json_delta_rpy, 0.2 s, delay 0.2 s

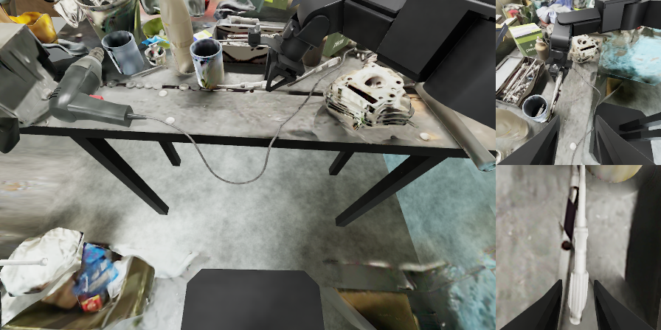R 674 -23 14, -3 44 -90, 100 7 0, 32. L 577 194 302, 9 -83 -56, -98 -18 11, 37. Base. Camera 214 22 394, 50 1 -87, 2 -100 0

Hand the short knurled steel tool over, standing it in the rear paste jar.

{"right": {"position": {"x": 0.5, "y": 0.2, "z": -0.1}, "grip": 0.00}, "left": {"grip": 0.38}}
